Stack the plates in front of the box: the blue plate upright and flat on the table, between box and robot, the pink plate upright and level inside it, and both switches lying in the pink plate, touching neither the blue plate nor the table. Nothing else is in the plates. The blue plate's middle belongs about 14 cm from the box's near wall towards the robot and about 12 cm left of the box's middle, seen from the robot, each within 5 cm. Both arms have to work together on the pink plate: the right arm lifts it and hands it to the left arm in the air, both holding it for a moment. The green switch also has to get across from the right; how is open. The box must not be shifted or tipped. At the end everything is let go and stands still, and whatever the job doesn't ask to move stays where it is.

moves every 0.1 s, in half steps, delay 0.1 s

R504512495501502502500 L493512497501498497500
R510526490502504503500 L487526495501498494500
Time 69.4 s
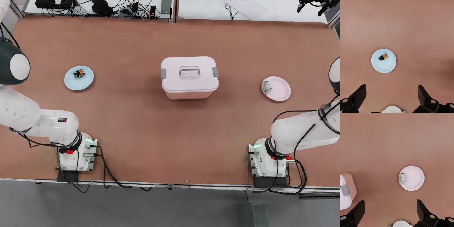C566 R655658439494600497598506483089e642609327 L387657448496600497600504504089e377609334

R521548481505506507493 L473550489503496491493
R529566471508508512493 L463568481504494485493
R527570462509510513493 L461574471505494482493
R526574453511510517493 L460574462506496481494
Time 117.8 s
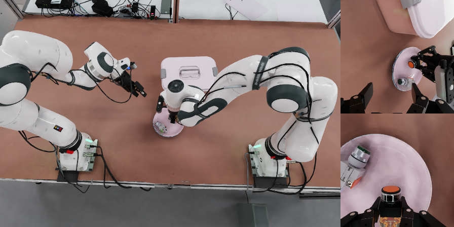C566 R509773360499600497516503599038e592627335 L465742382558576472568435466070e383609327

R494508516 L461492478497500509500
R494508516 L463494477496500508500
R496506515 L464494479496500508500
R496506515 L464494479497500507500
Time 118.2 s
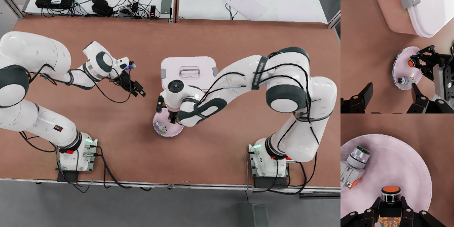C566 R509774360499600498516503599038e592627335 L464742381558577471569436466070e382609325

R495506511503500498514 L468492485499500506500
R497504507502500499508 L477490491
R497482502502502499513 L488488496
R499458498502502499509 L497492499
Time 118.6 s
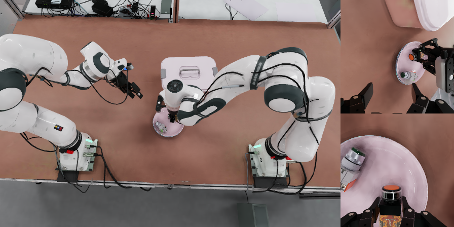C566 R508774362499600499515501599048e591628335 L460741379556578471571437467070e381609322

R502430496499502498507
R508404494501500497506 L504502502
R513412491499500498505 L504504502
R517402486499500498513 L504504502
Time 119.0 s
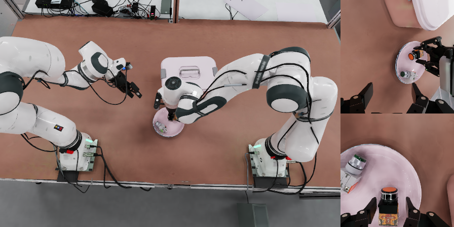C566 R506768364499600500515500599055e593626334 L459740379556578471570437467070e380609320

R519404482496500498512 L504504502
R523408480496500498512 L504504502
R521428481 L504504502
R520436479494500499511 L504504502
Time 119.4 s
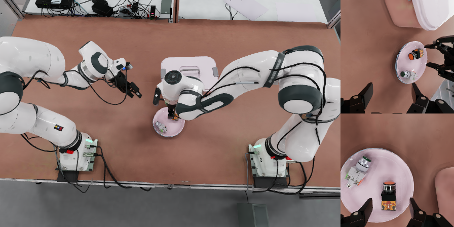C566 R506755364499600502515498599068e599621331 L459740379556578471570437467070e380609320

R520446479493502497511 L504504502
R518450480492502498511 L504504502
R515454480493502500500 L504504502
R515456480493500500500 L504504502
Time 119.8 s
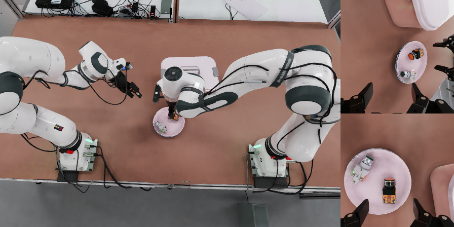C566 R506749365500600502515498599079e602619330 L459741379556578471571437467070e380609320

R517460479493500500500 L505504504
R517462479492500498500 L505502504
R515464480492500498500 L505502504
R515464480492500498500
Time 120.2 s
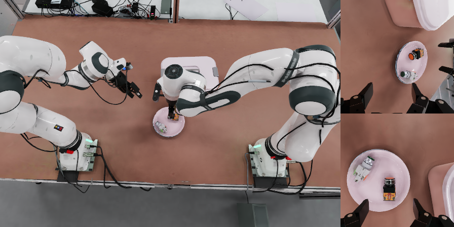C566 R507746364500600502516498599079e604618329 L460741379556578471571437467070e381609321

R514468478493500500500
R514474478493498500500
R514478478493498500500
R517482479493498500500
